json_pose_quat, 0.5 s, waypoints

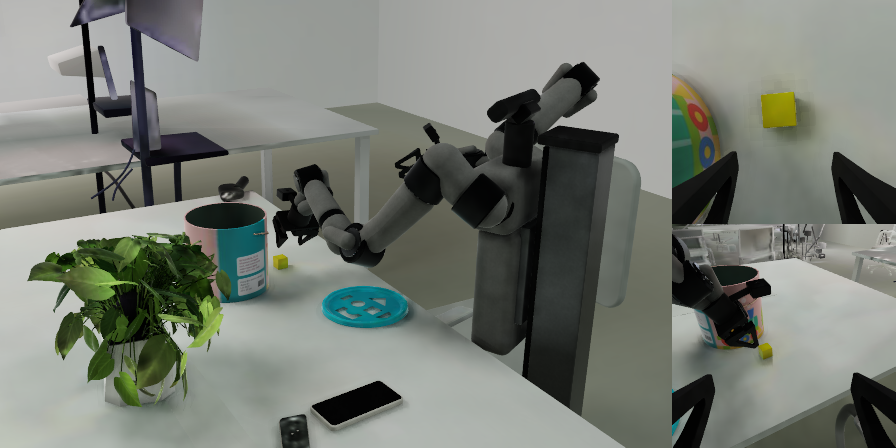R 402 -224 254, 78 61 -15, 62 -79 -1, 89. L 585 24 84, 47 -16 -87, -44 -90 -7, 58. Camera -660 1527 845, 55 -76 -34, -81 -59 0
{"right": {"position": [0.402, -0.224, 0.254], "rotation": [0.216, -0.716, -0.246, -0.616], "gripper": 0.089}, "left": {"position": [0.585, 0.024, 0.084], "rotation": [0.023, 0.939, -0.227, 0.259], "gripper": 0.058}}

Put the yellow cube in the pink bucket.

{"right": {"rotation": [0.217, -0.717, -0.246, -0.615]}, "left": {"position": [0.622, 0.015, 0.035], "rotation": [0.044, 0.945, -0.187, 0.264], "gripper": 0.059}}
